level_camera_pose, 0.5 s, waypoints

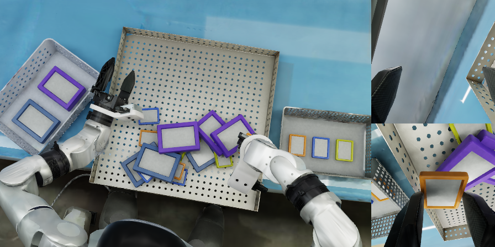R 148 875 119, 5 97 24, -90 -6 43, 38. L -140 847 290, 37 -12 92, 35 94 -2, 82. Camera 966, 0 98 19, 100 0 0
R537719280505597524410494543038 L465712323537488592535594498082

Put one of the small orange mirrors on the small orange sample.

R546717281504596528407493536022 L475714316575498566493599511082
